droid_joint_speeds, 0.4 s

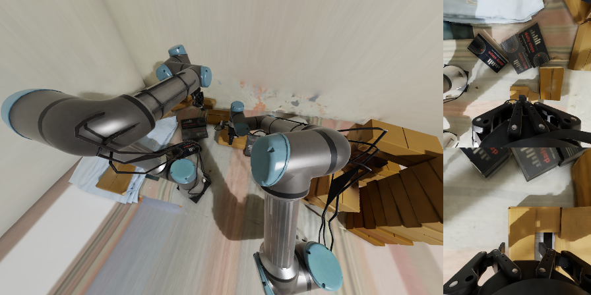R joints 133 -54 86 -126 -88 111, 420 275 41, 3 7 -100, 93 36 5, 83. L joints 104 -105 112 -101 -104 84, 367 468 276, 12 -23 -97, 94 35 4, 1. Camera -124 2 760, 50 33 -80, 55 -84 0

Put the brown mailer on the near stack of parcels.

[-0.01, 0.01, 0.01, -0.02, 0.00, -0.01, 0.06, 0.00, 0.00, 0.00, 0.00, 0.00, 0.00, 1.00]
